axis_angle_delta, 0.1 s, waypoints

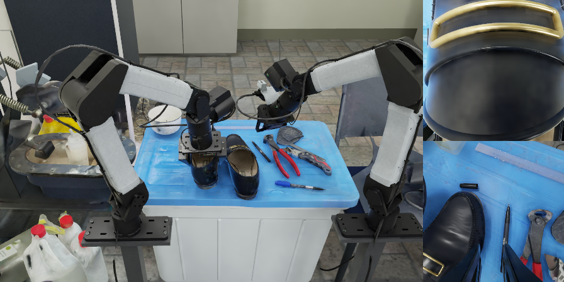R 315 -55 103, 43 37 -83, 46 -87 -15, 24. L 189 121 75, 29 -8 -95, -2 -100 8, 80. Camera -613 120 702, 82 -2 -57, -2 -100 0

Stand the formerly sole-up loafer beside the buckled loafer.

right position: 0.6 -0.5 -3.5; rotation: -0.11 0.82 -0.56 12.0; gripper: 2.2
left position: 0.7 1.5 -0.1; rotation: 0.78 -0.35 0.53 6.9; gripper: 3.9
